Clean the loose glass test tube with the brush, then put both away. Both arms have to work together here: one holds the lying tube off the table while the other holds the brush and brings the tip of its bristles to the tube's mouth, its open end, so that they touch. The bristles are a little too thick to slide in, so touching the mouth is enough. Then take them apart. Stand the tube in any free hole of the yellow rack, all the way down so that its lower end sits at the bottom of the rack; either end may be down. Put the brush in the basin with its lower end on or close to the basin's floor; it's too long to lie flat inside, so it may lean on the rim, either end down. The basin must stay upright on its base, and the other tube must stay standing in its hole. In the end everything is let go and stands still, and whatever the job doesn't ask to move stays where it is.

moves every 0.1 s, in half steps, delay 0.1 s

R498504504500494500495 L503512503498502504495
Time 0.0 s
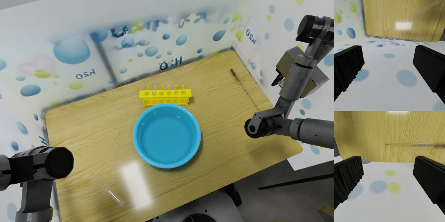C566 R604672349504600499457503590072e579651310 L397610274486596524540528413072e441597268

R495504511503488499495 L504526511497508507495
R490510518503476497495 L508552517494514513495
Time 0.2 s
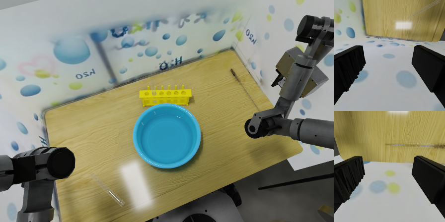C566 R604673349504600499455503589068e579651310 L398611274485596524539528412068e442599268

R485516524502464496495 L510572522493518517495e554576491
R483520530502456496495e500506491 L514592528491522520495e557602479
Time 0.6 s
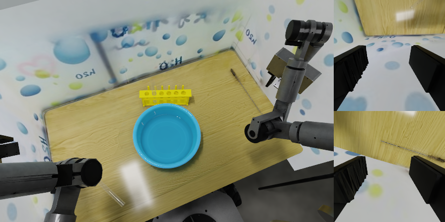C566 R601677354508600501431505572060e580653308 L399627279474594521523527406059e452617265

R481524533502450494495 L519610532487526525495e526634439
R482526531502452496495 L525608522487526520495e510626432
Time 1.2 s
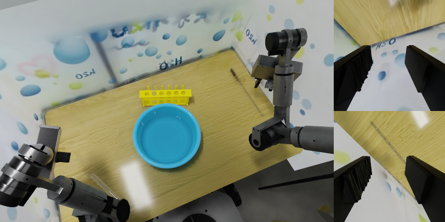C566 R595687364510599508404508526047e586659306 L408660284461590518491515402046e461652245

R488532523504466500495 L563582455483528488495
R488532523504468500495 L566580454481526488495
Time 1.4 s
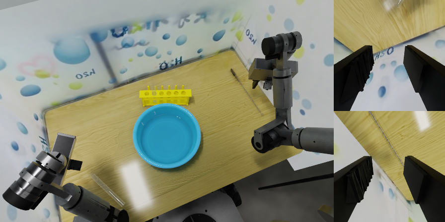C566 R594691366510599510401509513043e589662305 L414669280465593516481510402042e461659238

R488532523503468499495e543520501 L567582455481526488495e487550435
R486532522503466499495e549520504 L566580454484526487500e484548432
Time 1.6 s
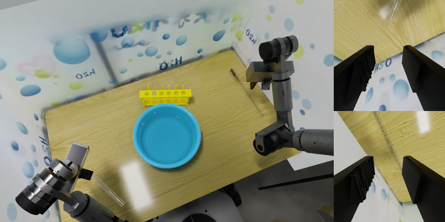C566 R592694369509599513400509500039e592664305 L422678275472595512472504404038e461664231

R490532524504466500495 L566580454482528486500
R488532523504466500495 L566580454482528486500
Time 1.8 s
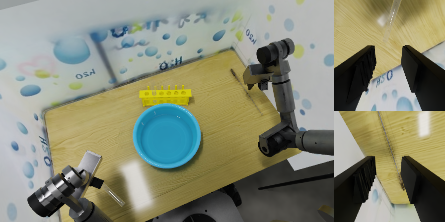C566 R591698371507599515401509487035e597666305 L429687270477597509463500407037e460669224

R488532523504468500495 L568580453482526486500e491532431
R489528521504472500500e543510508 L560572458483522488500e489526439
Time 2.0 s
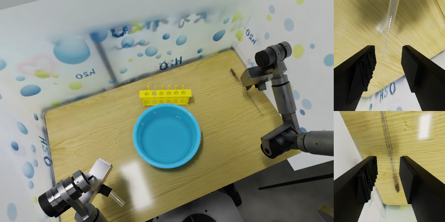C566 R589702373506598517404510475030e601668304 L437695265483599504453496412037e460672216

R490522518503476499500e545508511 L550562465487522490500
R494514513503482499500 L537542475491516492500
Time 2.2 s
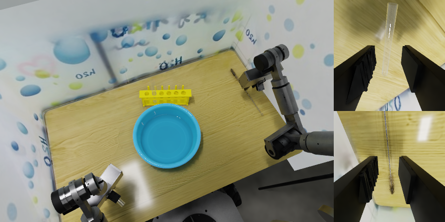C566 R588706375504598518407510465029e605669305 L442703261487599499446493416037e460675210

R495506511502488501500 L525526483493508495500e482510481
R497502507 L513512495e477508492
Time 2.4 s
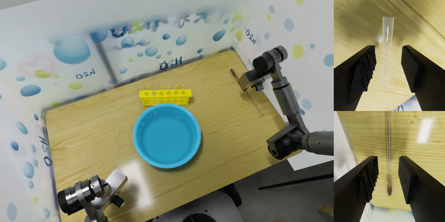C566 R588708376503598519409511460029e607669305 L446707258490599497442491419037e460676207

R498496506
R496494505
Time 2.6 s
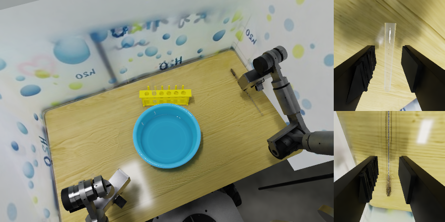C566 R588708376503598519410511458029e608669305 L447707257490599496441491420037e458676206

R496494505
R498496504
R498496504
R498496504
R498496504
R497498501
R497498503
R498496504
R499496502
hold
R498496504
R498496504
R497498503
R497498503
R499496502
R499496502
R498498504
R498498504
R497496503
R497496503
R499496502
hold
R499518508 L492522503500504500500
R499538513502502501500 L485542504500508500500
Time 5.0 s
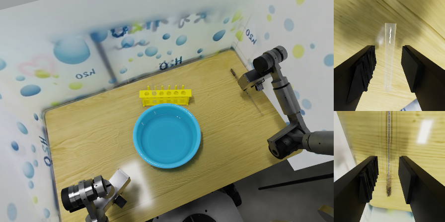C566 R588709377503598519410511458029e608669305 L447708258490599497440491420037e458677206

R500536509 L487540501498506499500e463512480
R501530507e525504502 L488534502500504500500e454512485
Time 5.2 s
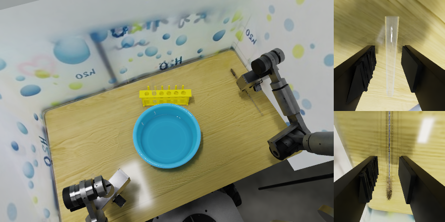C566 R588713378503598520410511459029e609670304 L446713259490599497438492422037e456677203

R499520506e529502508 L488524502
R502510505 L494516498
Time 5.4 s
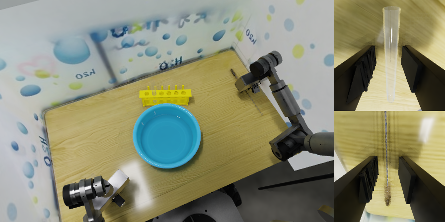C566 R588716378503598519409511459029e611670304 L444716259490599497437492423037e452679202

R500502504500500500495 L498506499498500499495e478502501
R497498503502500501495 L500500500498500499495e479502504
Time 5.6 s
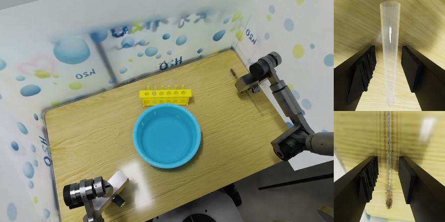C566 R588717379503598519409511459027e612671305 L444718259490599497437492423035e451679201

R497498503502500501495 L497500501500500500495
R499498502500500500495 L500500500500500500495
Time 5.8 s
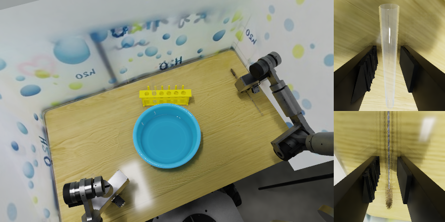C566 R588717379503598520409511459023e613671305 L444718259491600496437491423030e449679201

R499496502499500502495 L500500500500500500495
R498496504501500503495 L500500500500500500495
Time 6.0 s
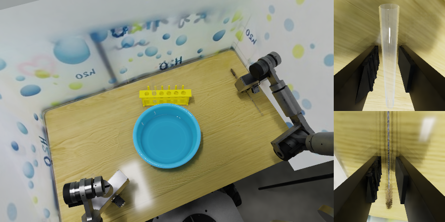C566 R588717379503598519409511459019e613671305 L444718259491600496437491423026e449679201

R498498504502500501495 L500500500500500500495
R499498502500500500495 L500500500500500500495
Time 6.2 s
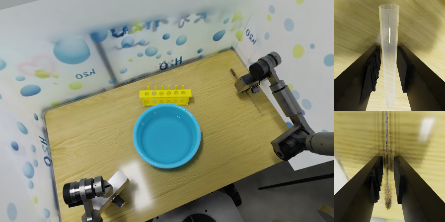C566 R588717379503598519409510459015e613671305 L444718259491600496437491423022e449679201

R497496503500498500495 L500500500500500500495
R497496503502498501495 L500500500500500500495
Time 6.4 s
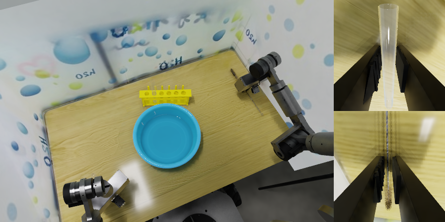C566 R588717379503598519409510459009e613671305 L444718259491600496437491423019e449679201

R498496504502500501495 L500500500500500500495
R499498502 L500500500500500500495
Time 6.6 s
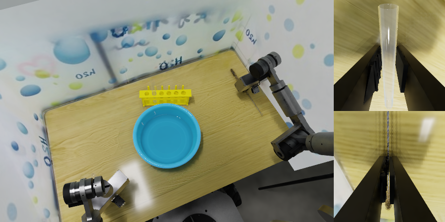C566 R588717379503598519410511459003e613671305 L444718259491600496437491423019e449679201

R497498503 L500500500500500500508
R497496503
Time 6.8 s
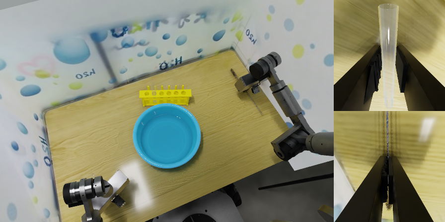C566 R588718379503598519410511459002e613671305 L444718259491600496437491423019e449679201

R498496504
R497488503 L503492503
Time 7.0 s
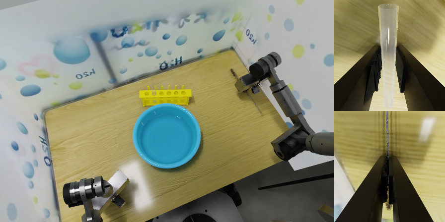C566 R588718379503598519410511459002e613671305 L444718259491600496437491423019e449679202

R494480499 L508484508
R483466495500496500500 L515468520503498499500e476496535
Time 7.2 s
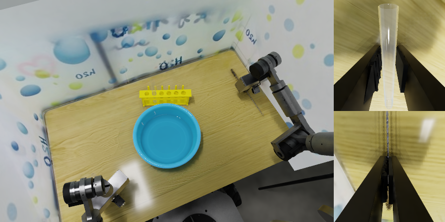C566 R588717378503598519409511459002e612670305 L444717259491599496437491423019e448679203

R474454491500494500500e499488522 L522456529e473490552
R453444482499484502500e494486524 L522448551507492499500
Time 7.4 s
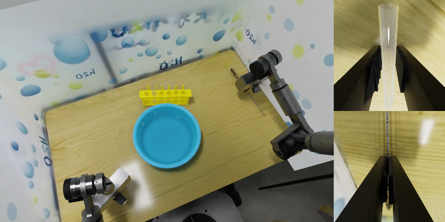C566 R586713377503598518410511458002e612670306 L446713261491600496438492422019e447678207

R440438472497474501500 L529442565511486494500
R421440461496464500500 L534442578515482491500
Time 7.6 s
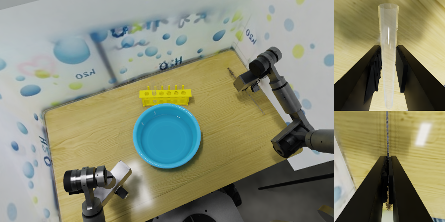C566 R582707374502598517413511451002e610668308 L449707267492600499441495419019e447676214

R408442451494458499500 L532446588516478489500e500468570
R405442448493456501500 L533448590516476487500e493466567
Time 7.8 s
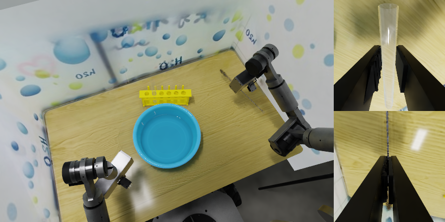C566 R573701369501599515421510439002e606666310 L453701275496600504448501415019e449673221

R403444447493456501500 L528446591517476490500
R405446443493456501500e455466524 L530452587516476489500
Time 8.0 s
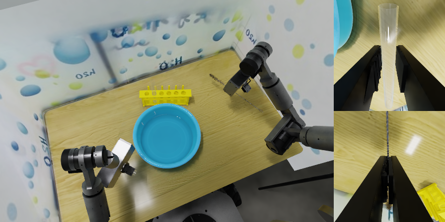C566 R563695363498599511433507426002e600663312 L456696285499599510457509410019e449669228

R405448442493454501500e457462525 L530456587514474489500
R407452438493454501500 L529464584513470490500e502466545
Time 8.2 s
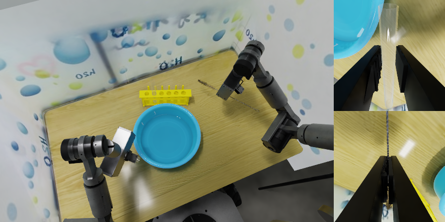C566 R552690356496600507447504415002e595660314 L459691295502599516466516407019e451666233

R409454434490454502500 L529468584513468490500e495468541
R408456430490452502500 L523474582512468492500
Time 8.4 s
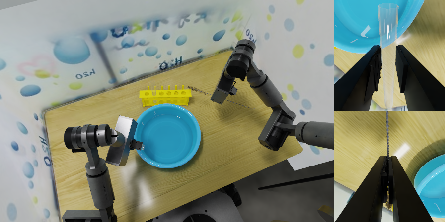C566 R543685349495600503462501407002e589655315 L463687305504598521479522405019e453662238

R408456430490452502500e452450516 L524476580510468491500
R420462439490460502500e463450521 L522478570508472491500
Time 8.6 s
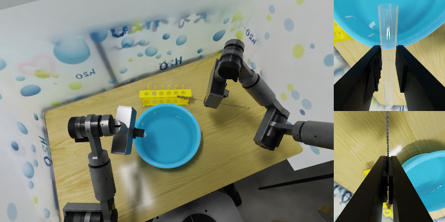C566 R533681341495600497481496402002e583651316 L464685314503596526493526404019e454658242

R433466449492466503500 L519480561509476493500e492472529
R452476464495476502500 L515488541506484496500e479482524
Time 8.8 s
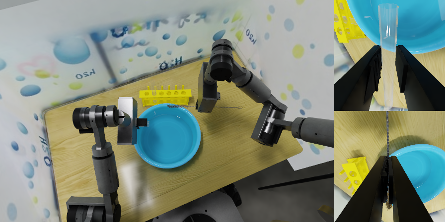C566 R525677334495600493495492400002e579646317 L467683321504595530504530405019e455655245

R469484476497484501500 L506492527503490499500
R485490489499492502500e501480518 L503496514501494498500
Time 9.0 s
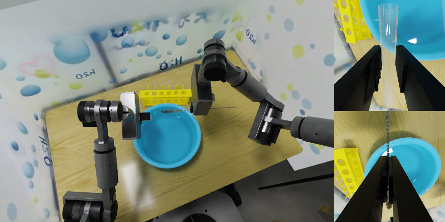C566 R520675331495599490503491400002e576643317 L468682325503595532509532406019e454653247

R496496498e511490520 L501498503
R500498504
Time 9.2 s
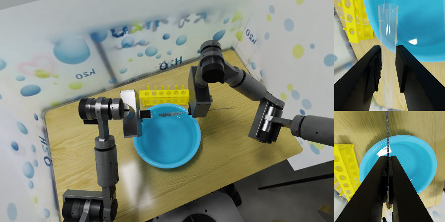C566 R519675329495599489505490401002e576642318 L468681327503595532511532406019e454653248

hold
hold
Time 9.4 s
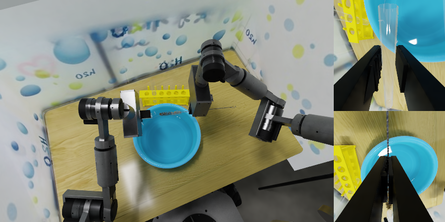C566 R519675330495599490505490401002e576641319 L468681327503595532511532406019e454652248

hold
R497496501
R490496498
R482496497
R477498497
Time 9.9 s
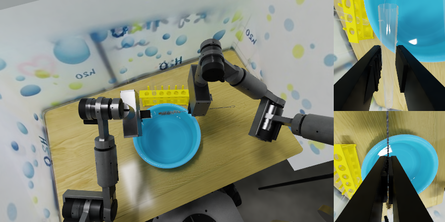C566 R518674330495599490505490401002e575641319 L468681327503595532511532406019e454652248

R474498495e498472519
R477500497e502470525
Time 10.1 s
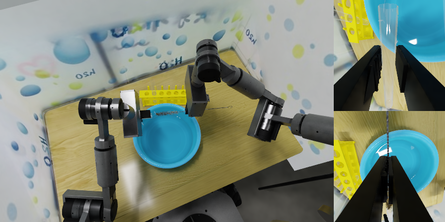C566 R515674329495599489505490401002e574639320 L468681327503595532511532406019e454652248

R483500504
R488500502
